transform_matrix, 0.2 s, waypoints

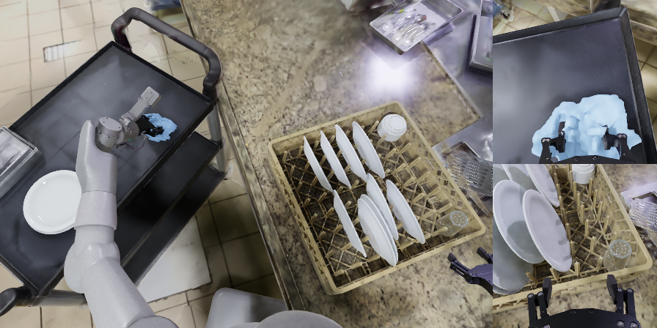R 357 -425 216, 75 33 -58, 39 -92 -1, 71. L 621 513 88, 66 -11 -74, -38 -90 -21, 43. Camera 121 80 1026, 41 9 -91, 22 -98 0
right matrix: 0.534 0.394 0.748 0.357 0.223 -0.919 0.325 -0.425 0.815 -0.007 -0.579 0.216; gripper: 0.071
left matrix: 0.648 -0.382 0.659 0.621 -0.422 -0.900 -0.106 0.513 0.634 -0.209 -0.745 0.088; gripper: 0.043

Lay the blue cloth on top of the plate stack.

left matrix: 0.652 -0.385 0.654 0.619 -0.423 -0.900 -0.108 0.512 0.629 -0.207 -0.749 0.085; gripper: 0.000
